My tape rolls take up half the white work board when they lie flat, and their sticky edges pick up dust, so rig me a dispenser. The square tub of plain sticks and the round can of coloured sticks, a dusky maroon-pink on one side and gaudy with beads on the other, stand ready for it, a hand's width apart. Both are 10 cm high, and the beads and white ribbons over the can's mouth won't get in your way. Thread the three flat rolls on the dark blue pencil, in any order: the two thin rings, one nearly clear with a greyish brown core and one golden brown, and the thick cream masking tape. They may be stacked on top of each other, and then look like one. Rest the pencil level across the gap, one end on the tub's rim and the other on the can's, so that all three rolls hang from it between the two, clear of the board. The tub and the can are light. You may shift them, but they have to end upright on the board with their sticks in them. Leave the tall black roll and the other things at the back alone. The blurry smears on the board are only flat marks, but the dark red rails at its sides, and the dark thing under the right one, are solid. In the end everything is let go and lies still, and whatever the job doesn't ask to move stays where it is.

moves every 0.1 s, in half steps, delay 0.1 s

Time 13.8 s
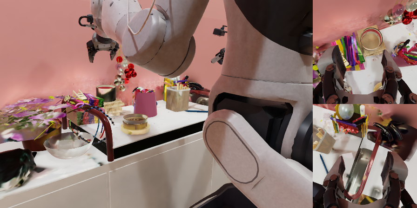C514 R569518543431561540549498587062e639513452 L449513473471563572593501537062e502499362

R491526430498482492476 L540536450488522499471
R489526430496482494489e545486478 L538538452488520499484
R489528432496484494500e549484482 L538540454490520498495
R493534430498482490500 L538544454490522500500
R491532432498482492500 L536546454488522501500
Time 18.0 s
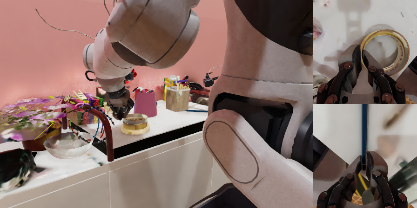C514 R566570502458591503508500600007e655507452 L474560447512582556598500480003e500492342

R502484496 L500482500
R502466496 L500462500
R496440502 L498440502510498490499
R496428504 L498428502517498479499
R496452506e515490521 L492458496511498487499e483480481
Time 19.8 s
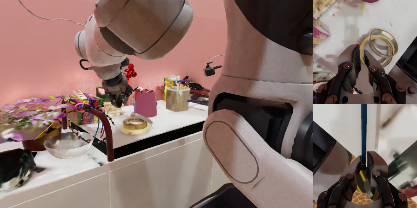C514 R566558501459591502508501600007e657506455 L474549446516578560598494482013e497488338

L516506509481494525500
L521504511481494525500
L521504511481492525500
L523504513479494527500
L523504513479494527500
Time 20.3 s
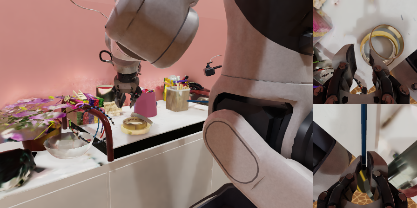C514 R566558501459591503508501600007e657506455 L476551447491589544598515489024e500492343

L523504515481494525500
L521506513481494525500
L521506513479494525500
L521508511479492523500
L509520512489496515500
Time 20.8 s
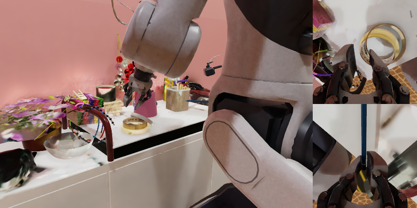C514 R566558501459591503508501600007e657506455 L480553448466591525593537491024e503498354

L496532508494500506500
L484536501
L486532503
L490518500500498502477
L496506500500498502477
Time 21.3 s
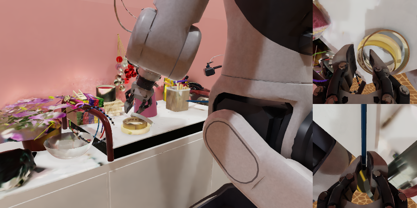C514 R566558501459591503508501600007e657506455 L478559450462590521591541491018e504499359

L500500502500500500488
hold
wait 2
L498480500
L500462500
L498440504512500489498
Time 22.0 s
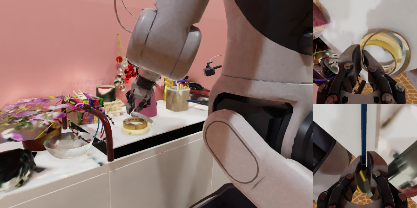C514 R566558501459591503508501600007e657506455 L479558449462590520591541491003e504499358

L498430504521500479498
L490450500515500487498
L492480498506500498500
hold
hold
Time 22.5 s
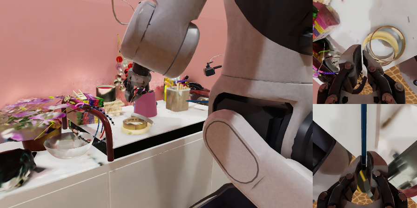C514 R566558501459591503508501600007e657506455 L479548450470591529594533494000e502498354

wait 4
R488498493500492500494 L498492500502500498526
R477496487500484500494 L498486500504502496526
R461496480502474500494 L492472496508504492519
R449498476502468500494e483496563 L488464495510506490500
R441500475500464502494e478492575 L475458489511506487500e462470466
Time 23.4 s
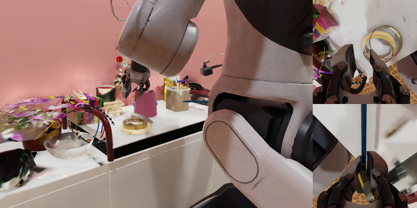C514 R561557497458591497495501600007e654507459 L478544450476591533596528492025e501496352

R443502481502462500494 L471458485513506485500e456460458
R441502481502464500494 L457458478511506487500
R437500481500464500494 L457464478511508487500
R437502479500464500494e449488569 L455468476513506487500
R439502481502464500494e450482575 L455472472511506485500e472452455
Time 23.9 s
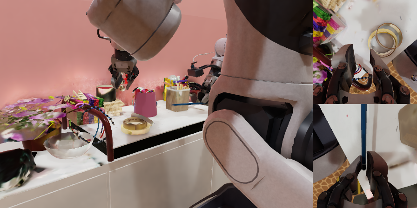C514 R546558491460590484463501593007e644507472 L472534446493589545598515487025e493488342

R445506485504464498494 L452476468511506485500e472452457
R441504481502464500494 L448478468511506487500
R439504477500464500494e430484545 L456484468509504488500
R441504479500464500494e430476549 L459486472508504490500
R445506481504472498494 L471492479506502492500
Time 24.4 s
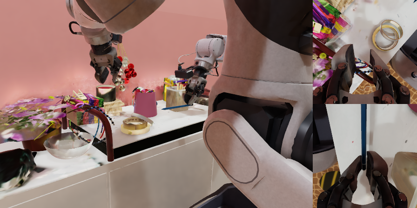C514 R532559485467590472436500577007e629504485 L463528440508583554598503481025e489479334

R451506478502484500494 L479496487
R461504480502490500494e459484520 L490498492
R471504485502492500494e469478528 L494498494502500498500
R480502493502494498494 L496500496
R484504493 L496502496e492488496
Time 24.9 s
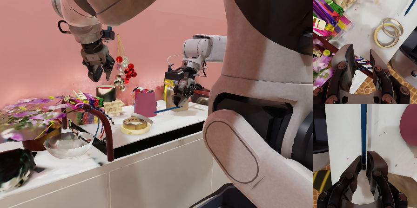C514 R522560480471590469427500568007e618500490 L459527438511582557598500480025e488476332

R486502491e485482519 Le490486496
R488502493e489478527 L500504496
R492504498 L502504498
R490504496 L500504500
R488502493
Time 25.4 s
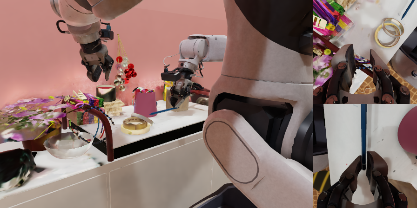C514 R519560478472591469426500568007e615497493 L459526437511582557598500481025e487475331

R488502493e489482519
R494502496e493482520
R502502506
R502502506
hold
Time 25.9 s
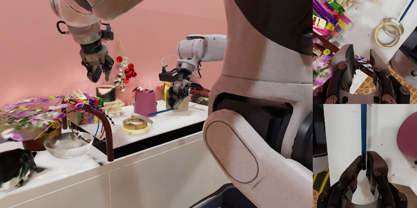C514 R517560476471591469426500568007e612495495 L459527437511582557598500481025e487475331

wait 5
R481500481
R462500460
R449498444
R451500446
R466500464e466494494
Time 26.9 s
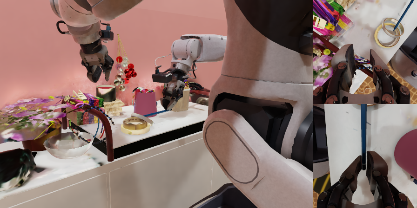C514 R510560469472591469426500568007e606496492 L459527437511582557598500481025e487475331

R466500464e464492492
R458500458 Le492488496
R464498460 Le492488496
R466500462
R458502458
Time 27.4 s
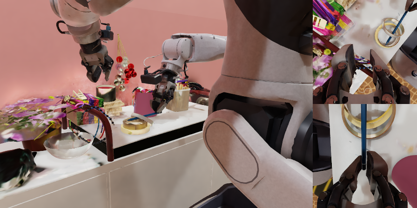C514 R500560459472591469426500568007e596495487 L459527437511582557598500481025e486473331

R468498463
R475500473
R473502475
R475492471
R483486483
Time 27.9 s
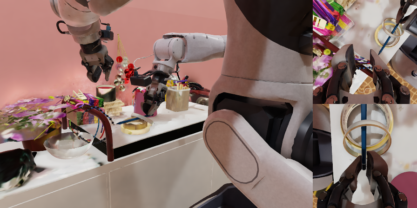C514 R493560451472591469426500567007e589494482 L459527437511582557598500481025e486473331

R500476504
R513468513
R519468525 Le494490498
R521468527 Le492490498
R528470533
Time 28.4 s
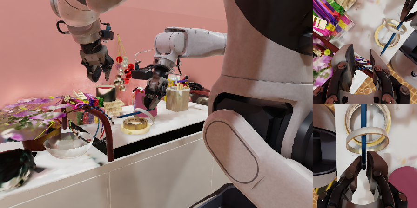C514 R495555453472591469426500567007e590494485 L459527438511582557598500481025e485473331

R532470537
R536470542e540484546
R538466546e543476552
R539460552504502502494 L506504502
R538456548502504502494 L510508506
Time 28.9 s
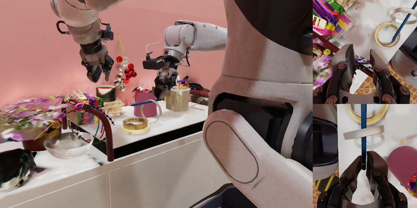C514 R504547463472591469427500568007e599491494 L459527437511582557598500481025e485472331

R532456541 L514510507
R530456543500504504494e538468540 L521514511
R528452545500504504494e538460544 L525520515
R528452549502504502494 L527524517
R526452547500504502494 L527528519
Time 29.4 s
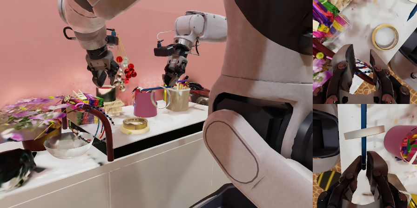C514 R513537474470590470429500570007e610484504 L463531439511582556598500481025e487475332

R526448547500506502494 L529532519
R524450547500506502494e534454534 L529534517
R522448545e532446535 L525538515
R526448551502504502494 L523540515
R524450547502506502494 L523540513
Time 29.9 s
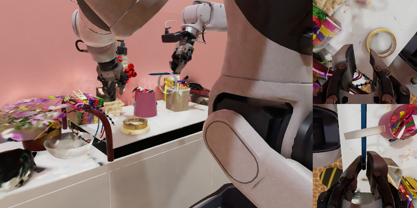C514 R520525485468590470432500573007e618475511 L469540443511582557598500481025e490480334

R522450543 L518536509
R520454537500504502494e527452521 L512532507
R518460533e527450519 L506526506
R517470529 L504520506
R509480518500502500494 L504514504
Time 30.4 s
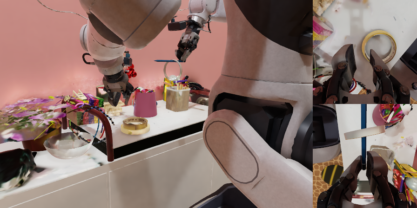C514 R525514495466589471435500576007e625466515 L473548445511582557598500481025e493484336

R509484514 L504510502
R509484512e512472507 L500508502
R507484514e514468509 L500508500
R507488512502502502494 L500506502
R506490508 L500504502
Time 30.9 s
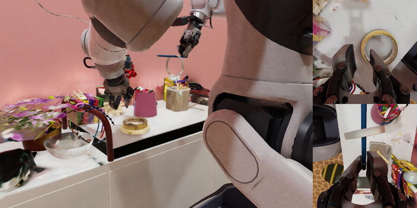C514 R527510498465589471436500577007e627460517 L473551445511582557598500481025e493485337

R506490508 L500504502
R504486508e506476506 L500506502
R504488508e506474506 L500504502
R504496506
hold
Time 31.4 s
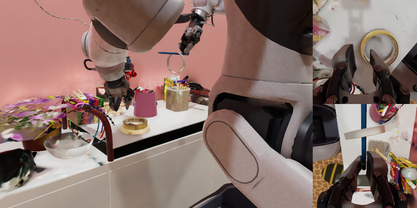C514 R528508500464589472436499577007e629457517 L473552445511582556598500481025e494486337

hold
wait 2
L502518500
L502536498
L504528496
L500524498
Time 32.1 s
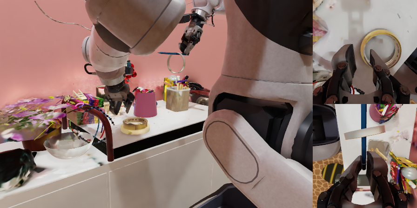C514 R528508500464589472436499577007e629457517 L473556445511582557598500481025e494487338

L498524500
L502528498
L502522498
L500516500
L500514500
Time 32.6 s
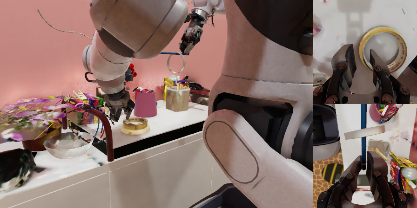C514 R528508500464589472436499577007e629457517 L473561445511582557598500481025e495488339

L500514500
L500514500
L500514500
L500508500500502500475
L500502500500502500475
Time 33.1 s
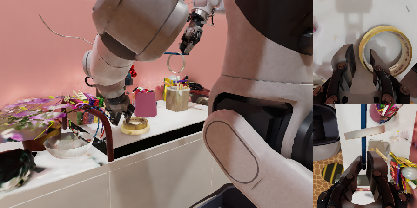C514 R528508500464589472436499577007e629457517 L473564445511582557598500480020e496489340

L498500500500500500486
hold
hold
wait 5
L500480500
L500462500
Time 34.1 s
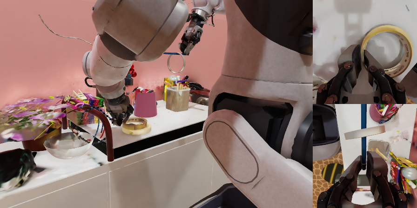C514 R528508500464589472436499577007e629457517 L473564445512582556598500480004e495488340

L498438504510500490497
L500426504517498477497
L492454500511498485497
L492486500
hold
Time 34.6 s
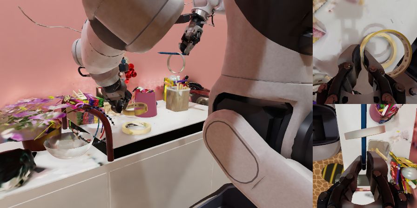C514 R528508500464589472436499577007e629457517 L473553445520576562598491480004e494485337

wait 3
L500482502506500494497
L500464502511500487497
L494444504517498481497
L492430508521498475497
L491426514523498473497e476476493
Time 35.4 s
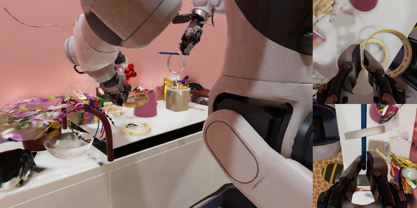C514 R528508500464589472436499577007e629457517 L475544447529567569596481479004e493484336

L491428520523498473497e472476497
L497434528521500473497
L502438536521500473497
L504440546521498473497
L510444552523498473497
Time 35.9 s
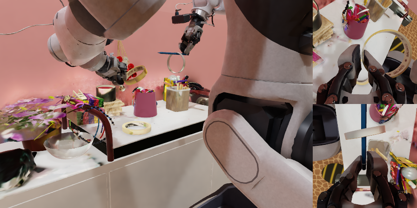C514 R528508500464589472436499577007e629457517 L474526454542541581588461474004e488481338

L519454557523500473497
L523462561521500473497e492518542
L518476543513500481497e489506529
L526486541513502483497
L535484552517500477497
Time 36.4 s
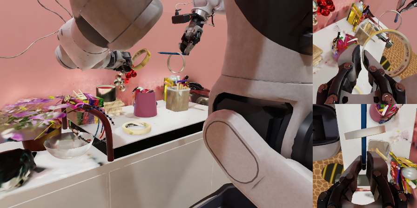C514 R528508500464589472436499577007e629457517 L478515466548517586579448467004e487486346

L532486545513500481497
L536492542513500481497
L542496548517500477497
L542502542515500481497
L542506540515500481497
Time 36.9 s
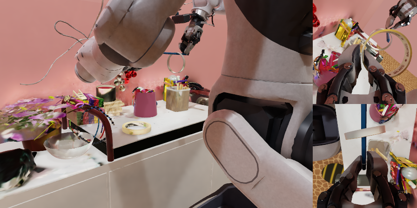C514 R528508500464589472436499577007e629457517 L488513478549496587569440459004e492493356

L548508544517500477497e518520545
L544512536513500479497e492500532
L548518534513502481497
L554522535515502479497
L553528527509504486497
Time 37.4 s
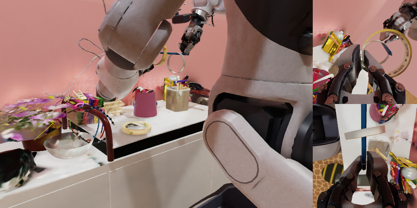C514 R528508500464589472436499577007e629457517 L496513488543473586558435451004e491493367

L551532524506506490497e464470576
L541522526508504490497e476474581
L541520524506506494497
L535518518504504496497
L523514511
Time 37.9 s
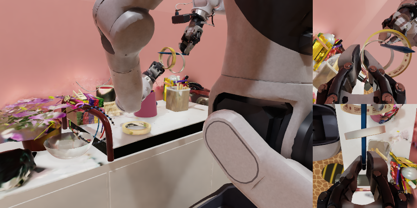C514 R528508500464589472436499577007e629457517 L506517494540461583550433445004e483487384

L518510507
L512508507e501494522
L514508509e503494526
L514510509
L512508509
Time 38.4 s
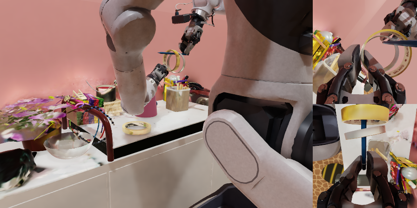C514 R528508500464589472436499577007e629457517 L510519496541461582549433444004e485486390

L510506510
L508504506
L506504502
hold
hold
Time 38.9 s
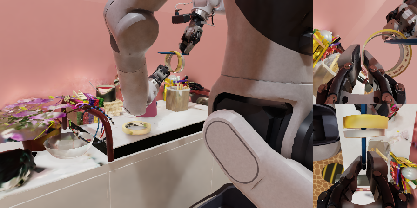C514 R528508500464589472436499577007e629457517 L511520498541461582549433444004e486487392

hold
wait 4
L500500500500500498521
L500500500500500498521
L500498500500500500516
hold
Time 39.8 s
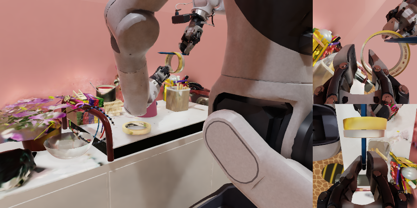C514 R528508500464589472436499577007e629457517 L512520498541461582549433444022e486487392

hold
hold
hold
L483500485
L467500472498500502500
L450502458489500515500
